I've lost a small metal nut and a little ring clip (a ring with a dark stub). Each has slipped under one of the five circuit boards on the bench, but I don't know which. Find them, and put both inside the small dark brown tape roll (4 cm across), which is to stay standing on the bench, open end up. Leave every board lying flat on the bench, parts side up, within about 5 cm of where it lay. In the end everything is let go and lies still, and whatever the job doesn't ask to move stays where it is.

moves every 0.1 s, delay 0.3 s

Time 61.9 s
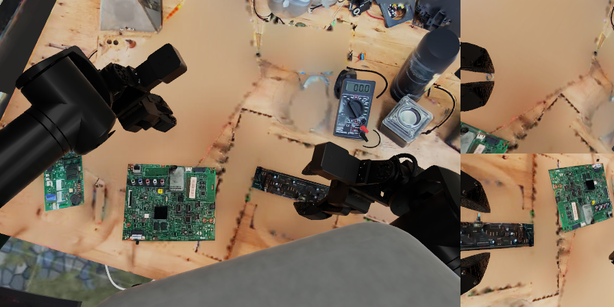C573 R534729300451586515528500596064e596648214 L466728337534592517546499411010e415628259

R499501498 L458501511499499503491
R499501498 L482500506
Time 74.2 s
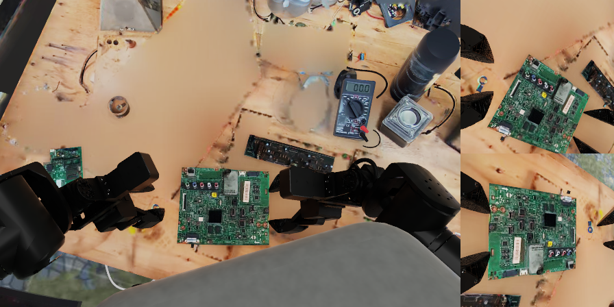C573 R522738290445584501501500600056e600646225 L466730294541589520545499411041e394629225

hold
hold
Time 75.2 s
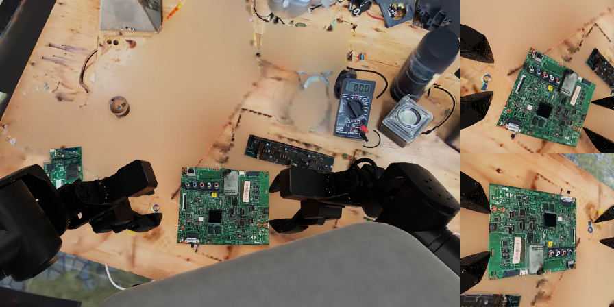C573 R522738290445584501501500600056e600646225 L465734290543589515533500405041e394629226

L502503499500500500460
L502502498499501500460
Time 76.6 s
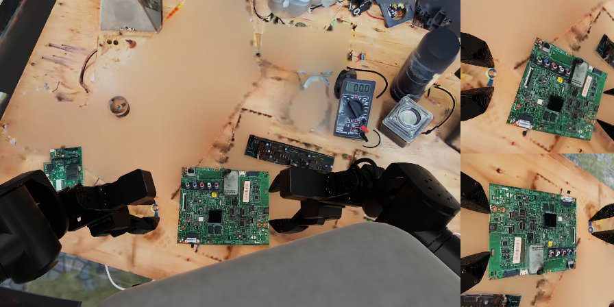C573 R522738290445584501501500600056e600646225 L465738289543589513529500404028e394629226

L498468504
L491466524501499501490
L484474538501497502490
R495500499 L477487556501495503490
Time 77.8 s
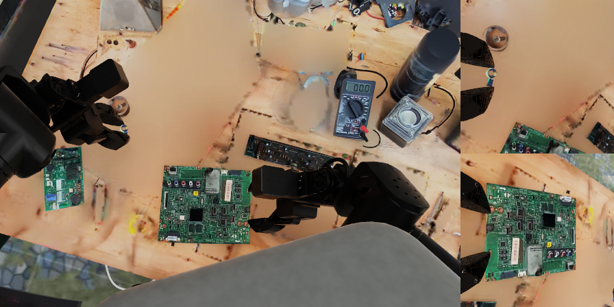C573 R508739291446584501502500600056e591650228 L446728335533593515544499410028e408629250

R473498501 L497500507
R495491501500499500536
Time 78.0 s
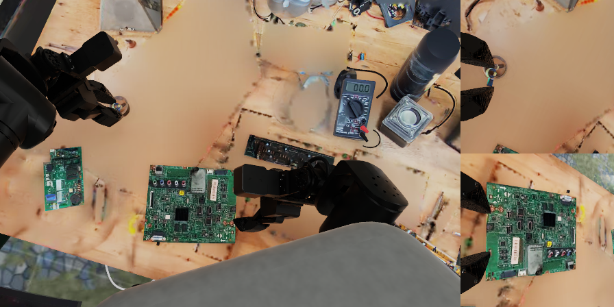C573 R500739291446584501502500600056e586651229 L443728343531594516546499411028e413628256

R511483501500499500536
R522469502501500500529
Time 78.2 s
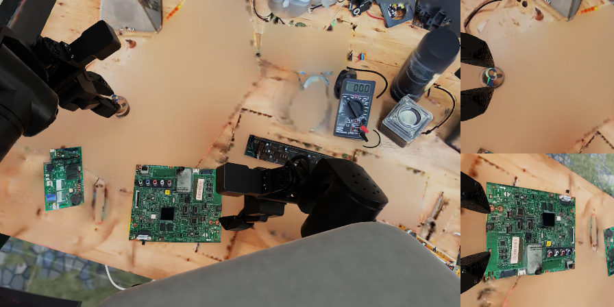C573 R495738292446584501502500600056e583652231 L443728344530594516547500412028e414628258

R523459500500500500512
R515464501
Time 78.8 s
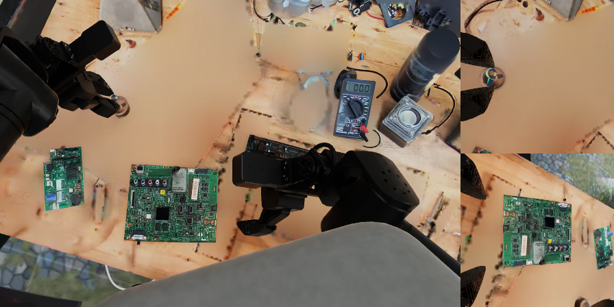C573 R504724291446584500501501600092e592649229 L442728344530594516547500412028e415628258

hold
hold
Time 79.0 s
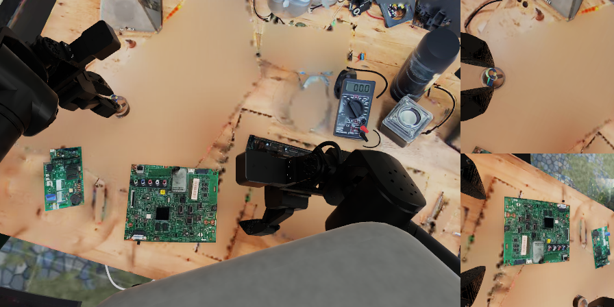C573 R505722291446584500501500600092e593649229 L442728344530594516547500412028e415628258

hold
hold
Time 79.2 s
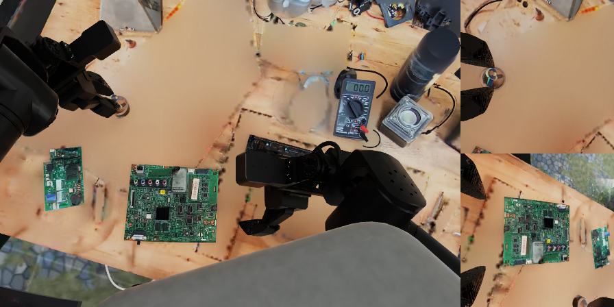C573 R505722291446584500501500600092e593649229 L442728344530594516547500412028e415628258

L501505500
L503510500
L502511499
L501510499
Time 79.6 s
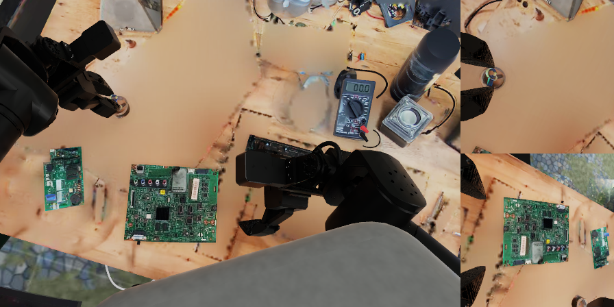C573 R505722291446584500501500600092e593649229 L443728344530594516547500412028e415628259

L499506499500499500514
L499503499500500500507
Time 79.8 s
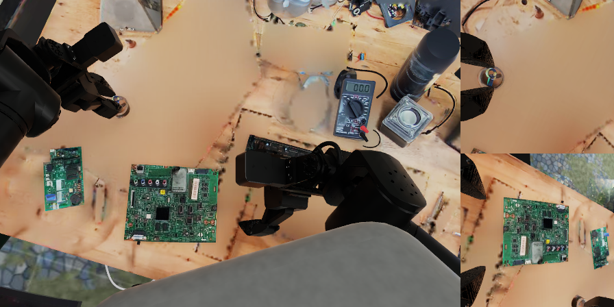C573 R505721291446584500501500600092e593649229 L443730344530594516547500411028e416629259

L500501499500500500505
hold
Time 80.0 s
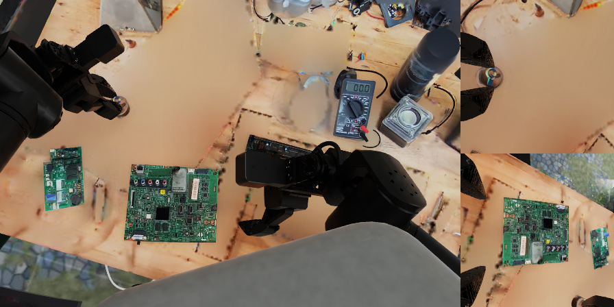C573 R505721291446584500501500600092e593649229 L443731345530594516547500412028e417629259

hold
hold
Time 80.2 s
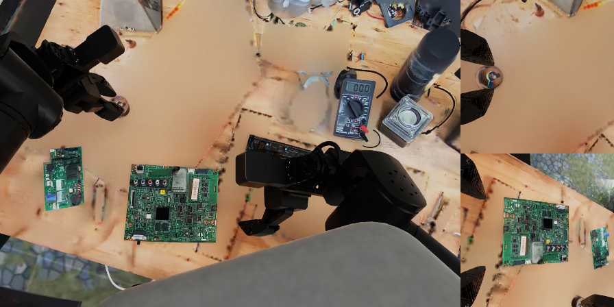C573 R505721291446584500501500600092e593649229 L443732345530594516547500412034e417629259

L499490499
L499479499
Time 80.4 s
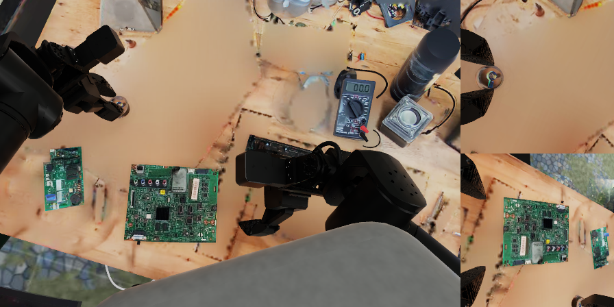C573 R505721291446584500501500600092e593649229 L443732345530594516547500412034e417629259

L493468490501500500540
L487464480501500500540
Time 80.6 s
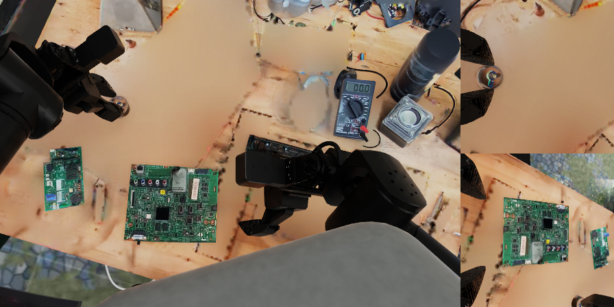C573 R505721291446584500501500600092e593649229 L443731344530594515547500412034e416629259

L480469472500500500540
L480475469500500499532
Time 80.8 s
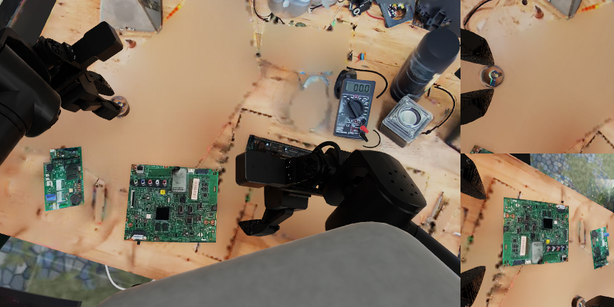C573 R505721291446584500501500600092e593649229 L443725343530594516547500412042e411627256

L484483475500500500521
L488488483500500501512
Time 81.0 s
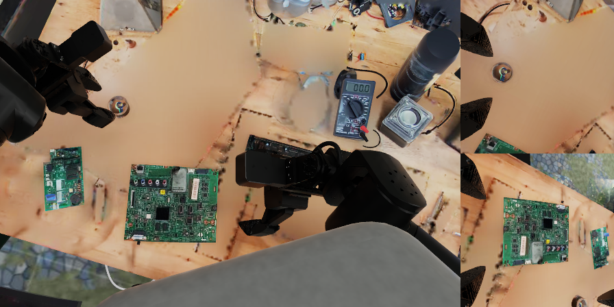C573 R505721291446584500501500600092e593649229 L439718338530594516547500412072e404625251

L496494493
L497498498e499503495
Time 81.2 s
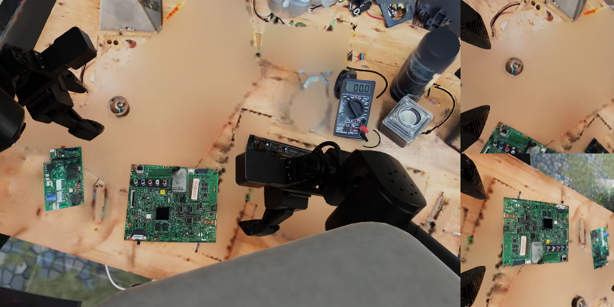C573 R505721291446584500501500600092e593649229 L435715332530594516547500412089e398623247

Le501504497
L502500500
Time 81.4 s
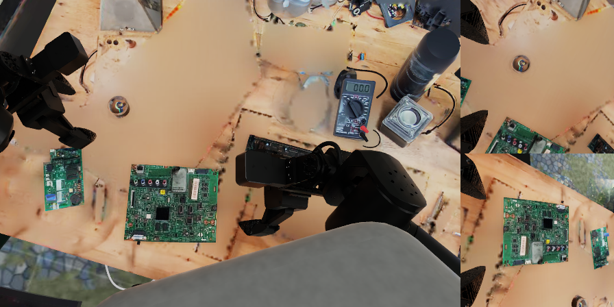C573 R505721291446584500501500600092e593649229 L434713330530594516547500412092e396622245

L502499500
hold
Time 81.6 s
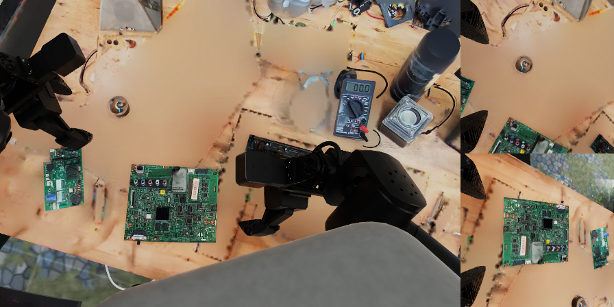C573 R505721291446584500501500600092e593649229 L433713330529594516547500412093e396622244

hold
hold
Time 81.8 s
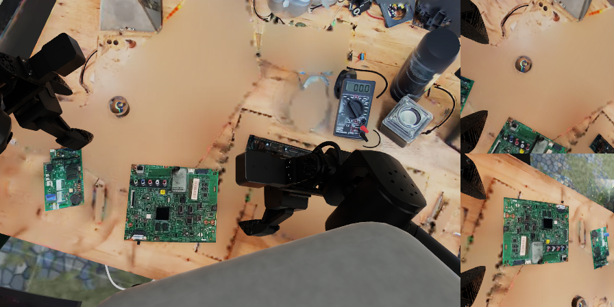C573 R505721291446584500501500600092e593649229 L433713330530594516547500412093e396623244

hold
hold
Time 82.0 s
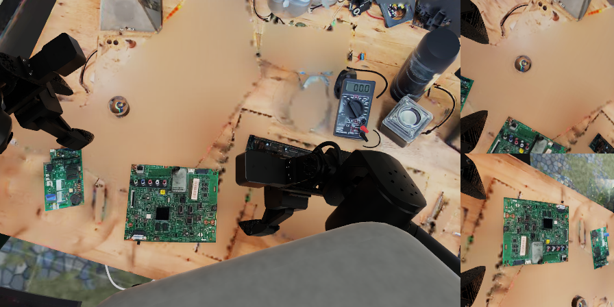C573 R505721291446584500501500600092e593649229 L434713330530594516547500412093e396623244

hold
hold
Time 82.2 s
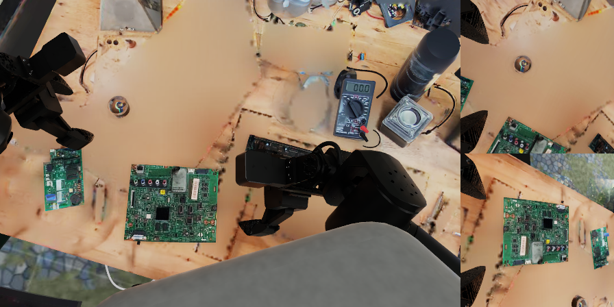C573 R505721291446584500501500600092e593649229 L433713330530594516547500412093e396623244

hold
hold
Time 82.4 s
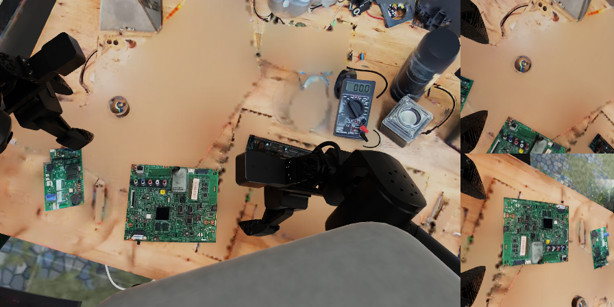C573 R505721291446584500501500600092e593649229 L434713330530594516547500412093e396623244

hold
hold
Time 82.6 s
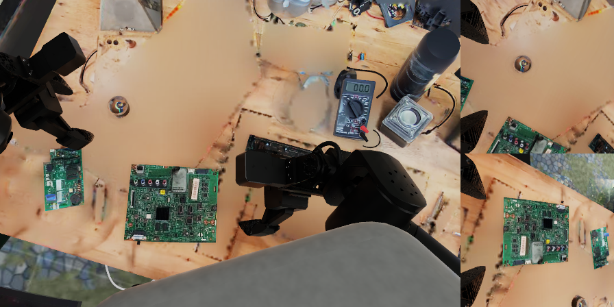C573 R505721291446584500501500600092e593649229 L434713330530594516547500412093e396623244

hold
hold
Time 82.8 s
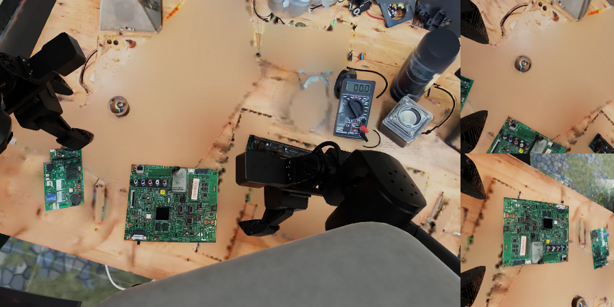C573 R505721291446584500501500600092e593649229 L434713330530594516547500412093e396623244

hold
hold
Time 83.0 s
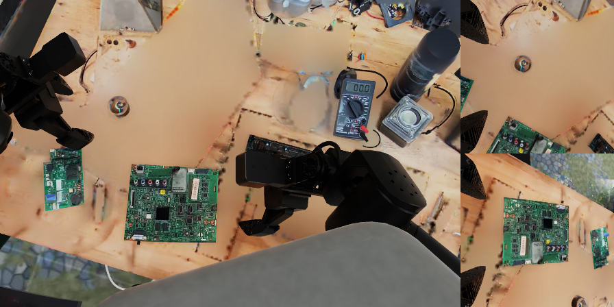C573 R505721291446584500501500600092e593649229 L434713330530594516547500412093e396623244

done
